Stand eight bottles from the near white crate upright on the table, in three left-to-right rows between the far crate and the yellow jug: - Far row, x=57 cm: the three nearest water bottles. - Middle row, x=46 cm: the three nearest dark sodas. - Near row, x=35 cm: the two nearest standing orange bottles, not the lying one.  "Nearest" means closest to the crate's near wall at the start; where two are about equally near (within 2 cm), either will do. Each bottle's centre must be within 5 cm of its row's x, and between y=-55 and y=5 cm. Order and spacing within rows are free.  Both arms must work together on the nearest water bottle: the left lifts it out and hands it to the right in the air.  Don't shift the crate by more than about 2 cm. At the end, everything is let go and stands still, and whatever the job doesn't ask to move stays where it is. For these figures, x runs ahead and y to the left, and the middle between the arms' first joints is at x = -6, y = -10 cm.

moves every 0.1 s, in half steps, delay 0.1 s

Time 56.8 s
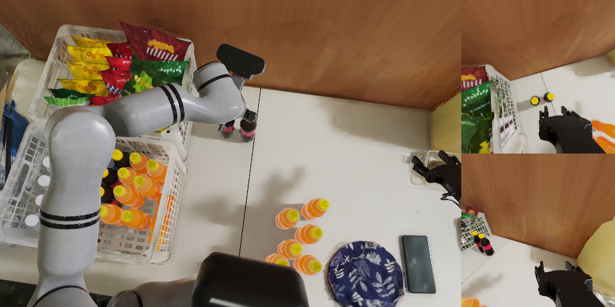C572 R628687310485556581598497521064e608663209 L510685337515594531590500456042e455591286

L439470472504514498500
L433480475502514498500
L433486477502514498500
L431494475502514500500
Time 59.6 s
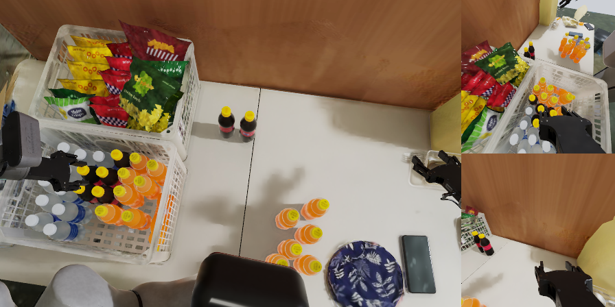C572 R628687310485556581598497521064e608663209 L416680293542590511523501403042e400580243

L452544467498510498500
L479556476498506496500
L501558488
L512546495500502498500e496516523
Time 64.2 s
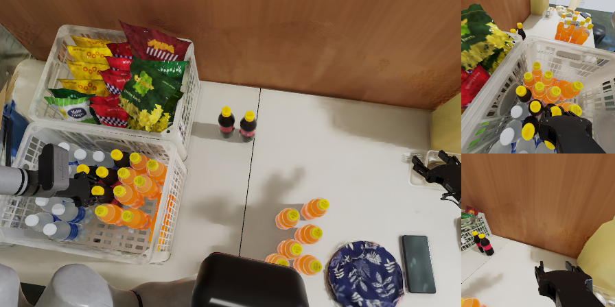C572 R628687310485556581598497521064e608663209 L418709290543590508518500402028e395593253

L500434502
L500418502
L500412504
L500412504
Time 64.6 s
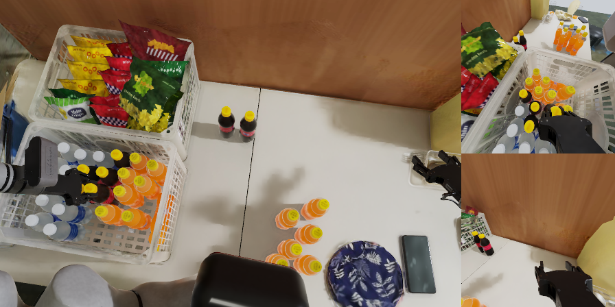C572 R628687310485556581598497521064e608663209 L418696290543590507518499402028e398586249

L500412504
L498410504
L498396504
L500382504
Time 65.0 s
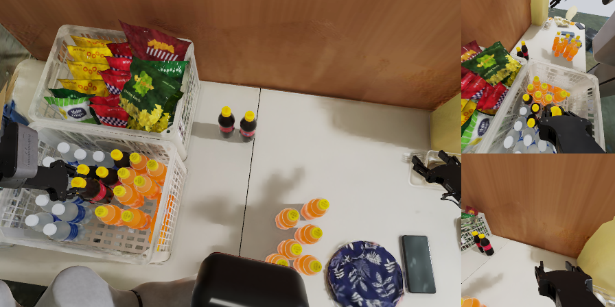C572 R628687310485556581598497521064e608663209 L418679289543590507518499402028e401578243

L515376509
L528378513502498500490
L552396521502496500490
L569414527502494500490
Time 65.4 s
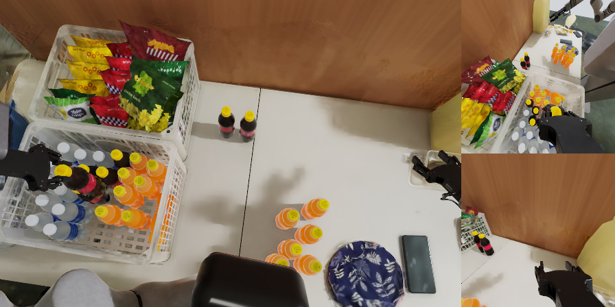C572 R628687310485556581598497521064e608663209 L422656291543590508521499402028e404573237

L577444526504498500490
L571468523504498500490
L567484523502496500490
L569488527502496500490
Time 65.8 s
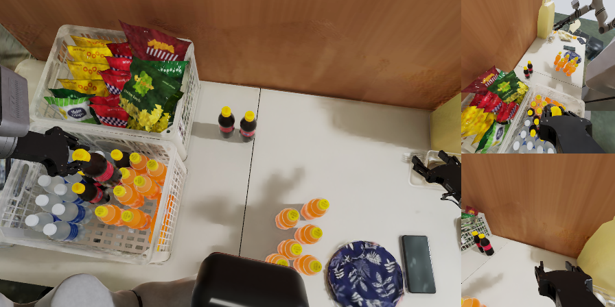C572 R628687310485556581598497521064e608663209 L438645297542590511526499404028e405573236

L571494525502496500490
L571496527502496500490
L571498527502496500490
L573498527502496500490
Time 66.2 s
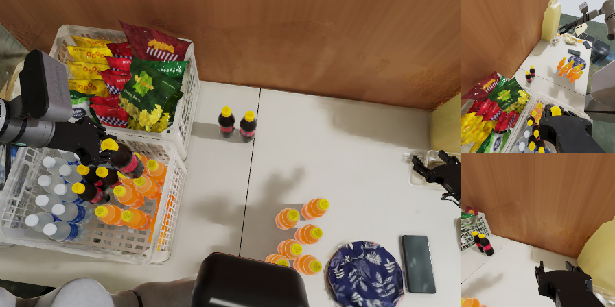C572 R628687310485556581598497521064e608663209 L450645301542590512531499405028e404574240

L573496525502494500490
L575496524504494500490e514500537
L575496524504496500490e518498538
L577492526504498500490
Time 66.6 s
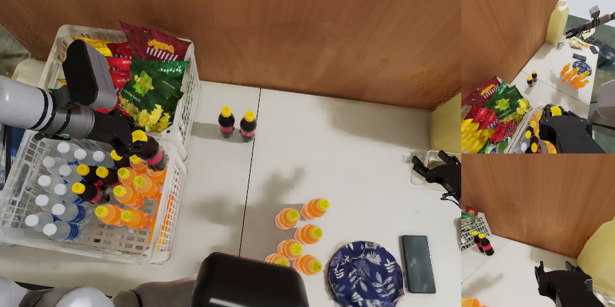C572 R628687310485556581598497521064e608663209 L463646306540590515537499407028e405576247

L579492526504496498490
L573496525502494500490
L575496524502494500490
L577496526502496498490
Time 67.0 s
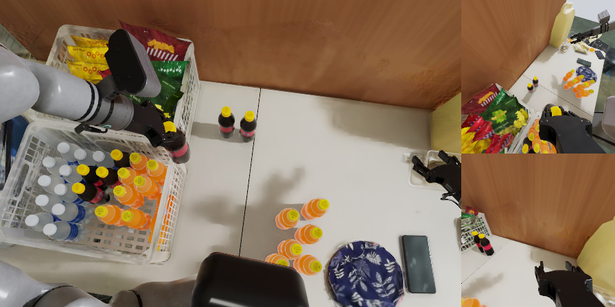C572 R628687310485556581598497521064e608663209 L477645310539590518543499410028e410576257

L577496526502496498490
L573498525502494500490
L573502525502494500490
L575506526502494500490
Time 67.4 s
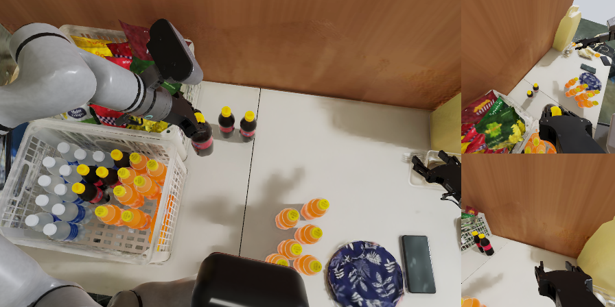C572 R628687310485556581598497521064e608663209 L491645315538590520548500412028e419576266

L573512527502494498490
L571518527502494498490
L567524527500492500490e563500528
L567526527500494500490e565502525
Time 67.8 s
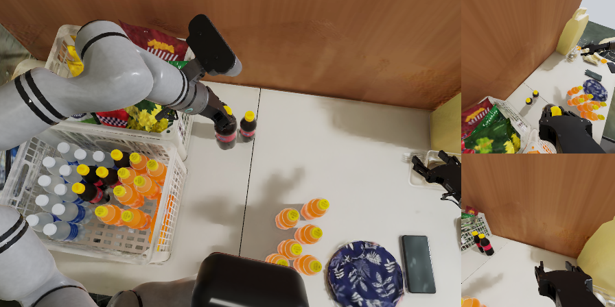C572 R628687310485556581598497521064e608663209 L506650322536590523554500416028e432577274

L567530525502494498490
L563534526502494498490
L555542526502494500490
L555544526502494500490
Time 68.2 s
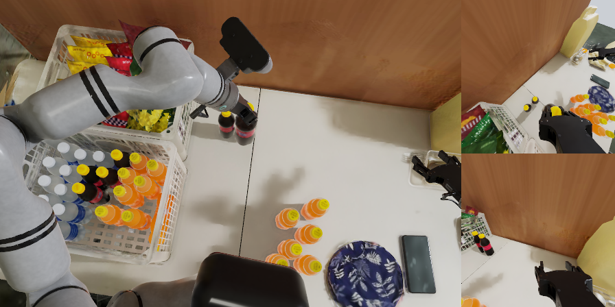C572 R628687310485556581598497521064e608663209 L518657327536590525558500419028e443580279

L551548525500494500490
L549550525500494500490
L545552526500496500490
L545554526500496498490
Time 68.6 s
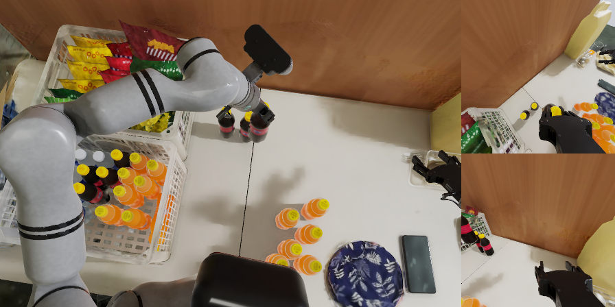C572 R628687310485556581598497521064e608663209 L527668332534590527562500421027e454586283

L541558526500494498490
L535562527500494500490
L529562525
L525564526500498500490
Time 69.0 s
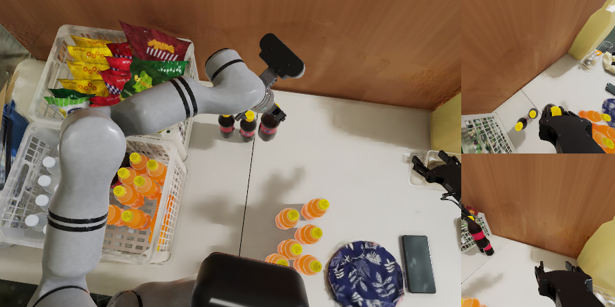C572 R628687310485556581598497521064e608663209 L534679338533590528564500423027e463594286

L517568526
L513570525
L506572523
L504568520
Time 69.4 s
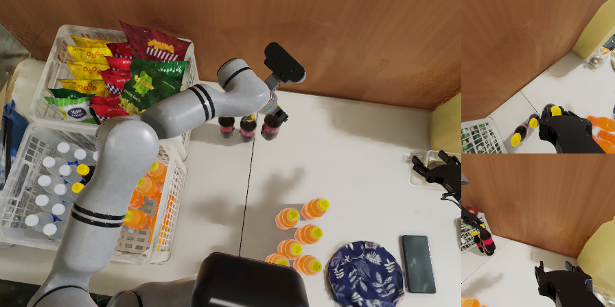C572 R628687310485556581598497521064e608663209 L536691342533590528565500424027e468604288

L503544512
L503536506
L503534508
L501536506
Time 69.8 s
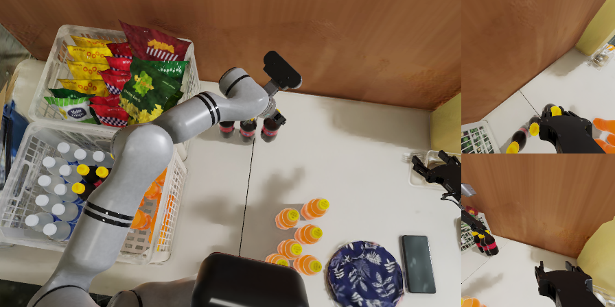C572 R628687310485556581598497521064e608663209 L537701344533590528565500424027e470611289

L500530504
L501516506
L501512506
L501512506
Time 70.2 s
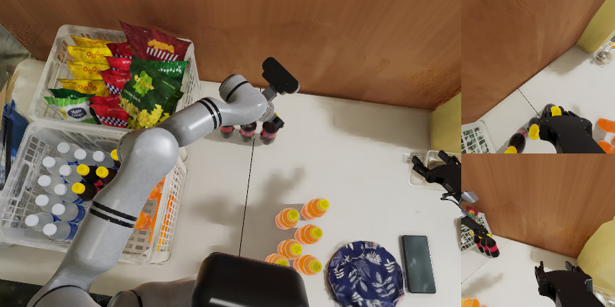C572 R628687310485556581598497521064e608663209 L537706345533590528565500424027e472616289

L502514502
L500514504
L501514506
L498514504
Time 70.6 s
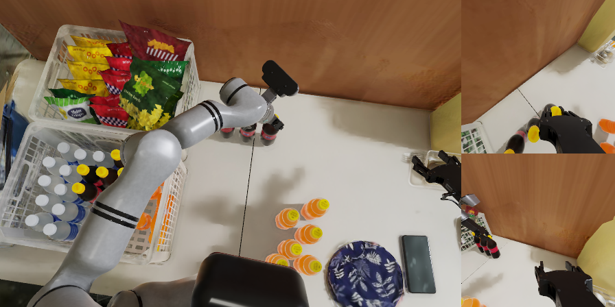C572 R628687310485556581598497521064e608663209 L537709344533590528565500424027e472617289

L500508504
L500502504
hold
hold
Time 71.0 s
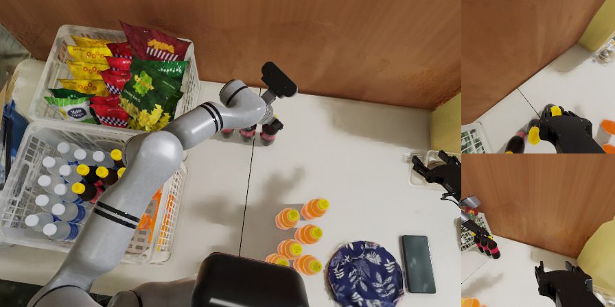C572 R628687310485556581598497521064e608663209 L537711345533590528565500424027e472619289

hold
L500502502502498498516
L500502502502498498516
L498500500500500500514
L498496502
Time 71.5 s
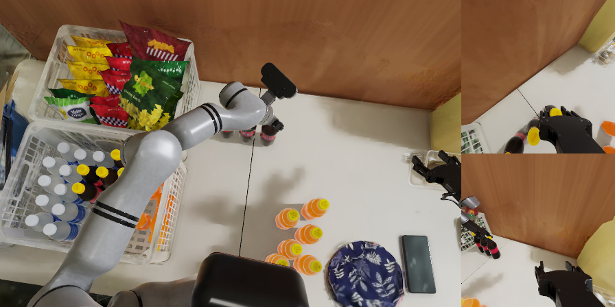C572 R628687310485556581598497521064e608663209 L537711345534590529565500424040e471618289

L494478497
L489462489
L481434488
L475418489
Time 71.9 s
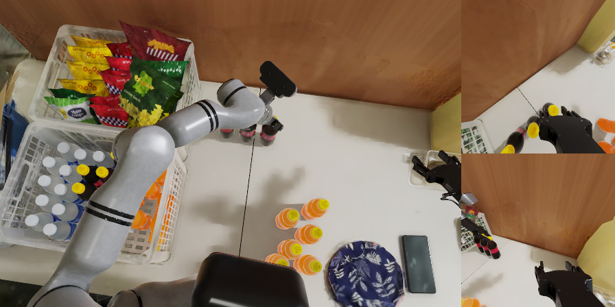C572 R628687310485556581598497521064e608663209 L535705342533590528565499424042e468611289

L460402482500498504500
L443398474499494506500
L441416470498492504500
L441438474498494502500
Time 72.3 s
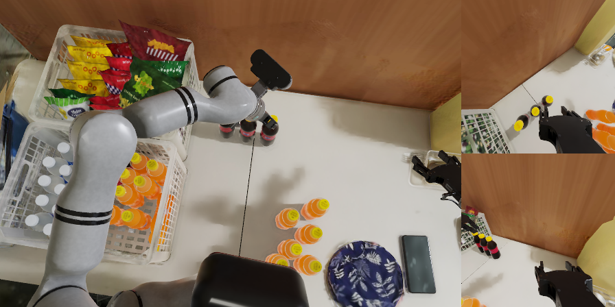C572 R628687310485556581598497521064e608663209 L526687336531591528568500426042e459595287

L439458472498494504500
L437466472498492504500
L437476470496494504500
L433482473496494504500
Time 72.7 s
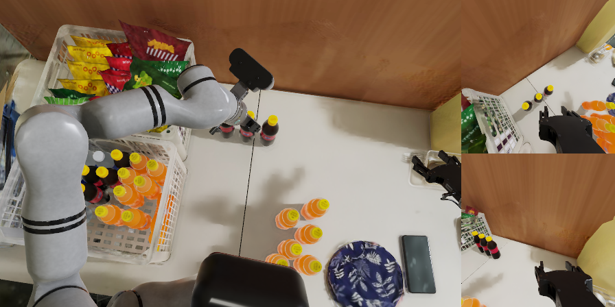C572 R628687310485556581598497521064e608663209 L514681330527593527570500429042e449586284

L430492469496494504500
L430496469496492504500
L433496471496492502500
L433496471496492502500
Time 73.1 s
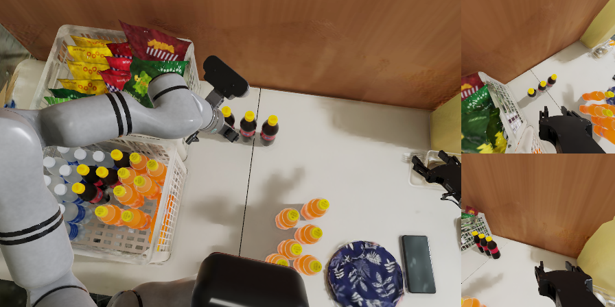C572 R628687310485556581598497521064e608663209 L501680323523594525573500432042e440580279

L431498471496492504500
L431498471496492504500
L431498471496492504500
L431498471496492504500
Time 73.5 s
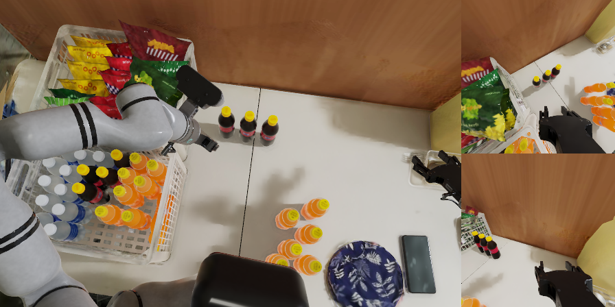C572 R628687310485556581598497521064e608663209 L487680316519595523577500436042e431577274

L430498469496492504500
L430500469494492505500
L430500469494490505500
L430500467494490505500
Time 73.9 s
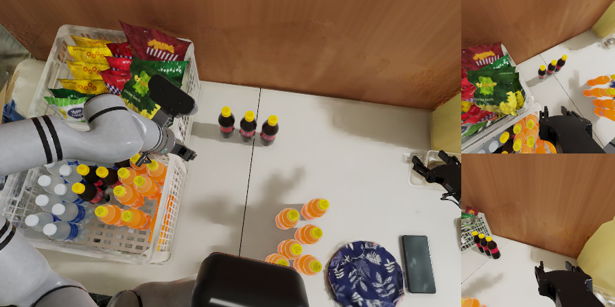C572 R628687310485556581598497521064e608663209 L476680311516596521579500439042e423575268

L430500465494492505500
L432500465494492503500
L432500465494490503500
L430500465494490505500
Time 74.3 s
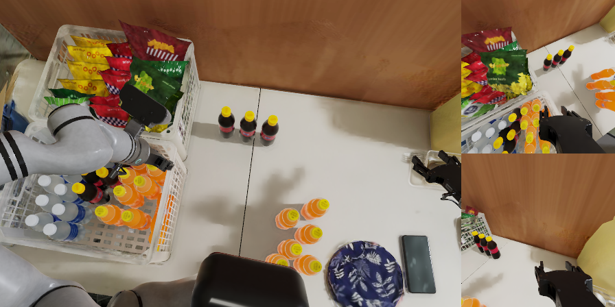C572 R628687310485556581598497521064e608663209 L462680304513597518582500443042e416574261

L430498467494490505500
L432500465492490503500
L432500465492490503500
L432500463494490503500
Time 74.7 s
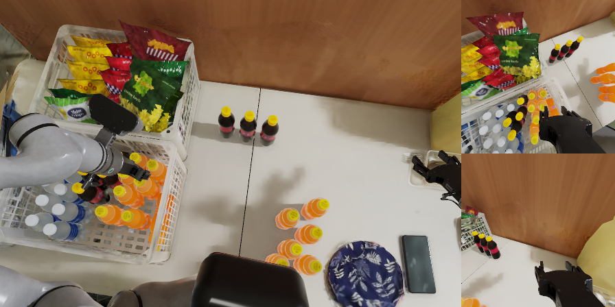C572 R628687310485556581598497521064e608663209 L447680297509599514585500448042e409574250

L432500463494490503500
L432500463494490503500
L432500465494490503500
L434500463492492503500
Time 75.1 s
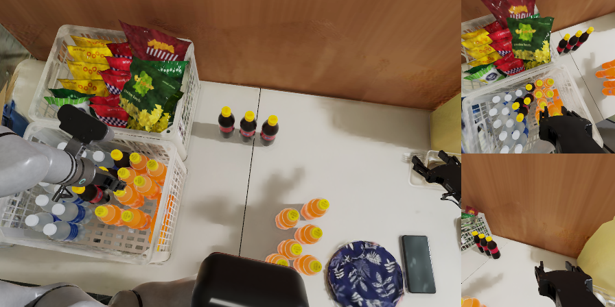C572 R628687310485556581598497521064e608663209 L434680290506599511588500452042e405574241

L434500463492490503500
L434500465494490503500
L432500465496490502500
L434500465496490502500
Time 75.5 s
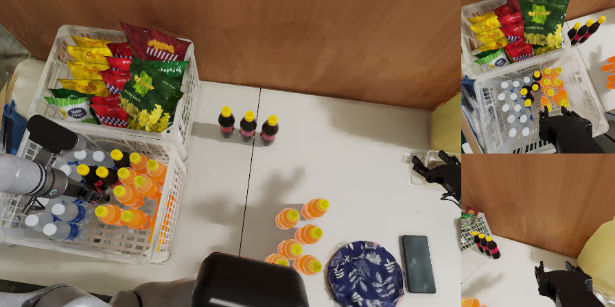C572 R628687310485556581598497521064e608663209 L421680283504600508590500456042e404574232

L434498465494492503500
L434498465494492503500
L434500465494490501500
L436500462494492501500e493510471
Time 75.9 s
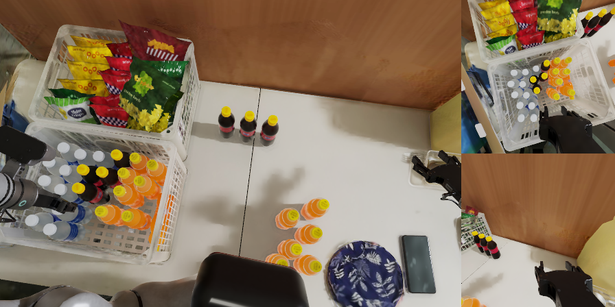C572 R628687310485556581598497521064e608663209 L407680276502600504592500460042e404574226

L436506464496492500500e494510477
L441510474498496502500
L443524474498494502500
L449538471496494500500
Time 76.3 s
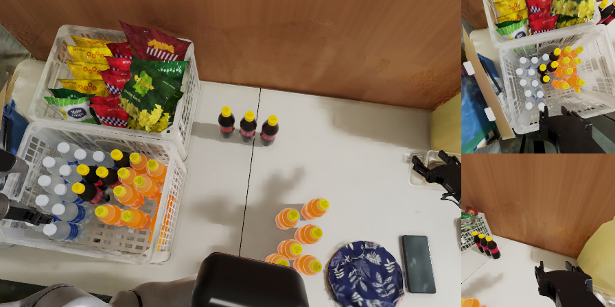C572 R628687310485556581598497521064e608663209 L394683269500600501593500463042e403574224

L462548480498494500500
L476550486
L487542491
L495534494
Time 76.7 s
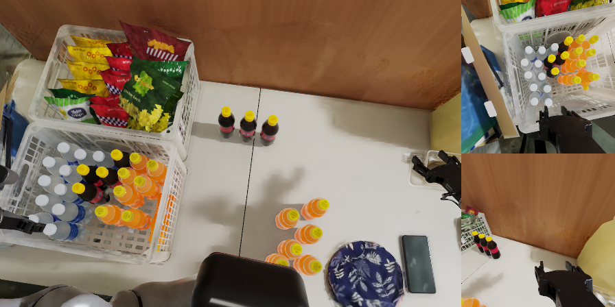C572 R628687310485556581598497521064e608663209 L388692266500600501594500466042e404574230

L498530498
L500526498
L502520496
L502518496
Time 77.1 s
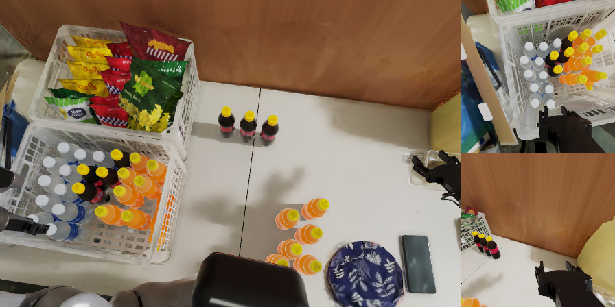C572 R628687310485556581598497521064e608663209 L387697266500600501594501466042e404574236

L502516496
L502516496
L502510498
L502510496
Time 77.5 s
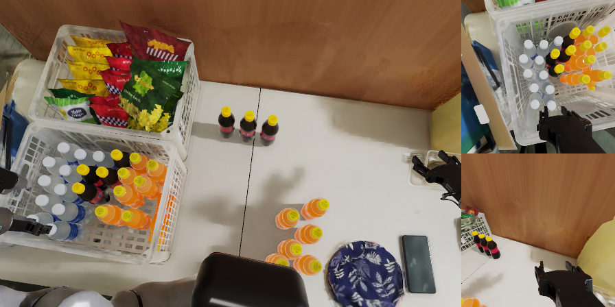C572 R628687310485556581598497521064e608663209 L387700266500600501594501466042e404574240

L502510498
L500506496
hold
hold
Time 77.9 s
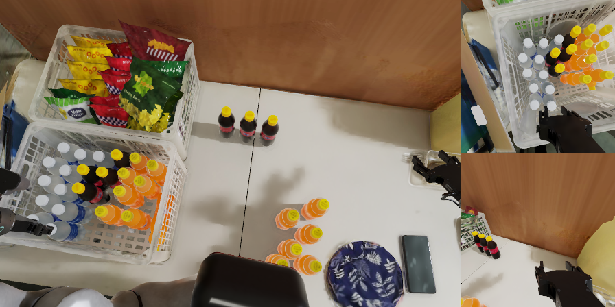C572 R628687310485556581598497521064e608663209 L387701266500600501594500466042e405575243

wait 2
L500520498
L502534500
L500530498
L500526498
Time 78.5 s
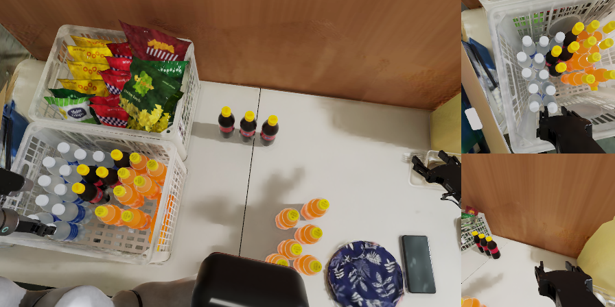C572 R628687310485556581598497521064e608663209 L388706266500600501594500466042e404576247

L500524498
L500520496
L500518498
L500516500
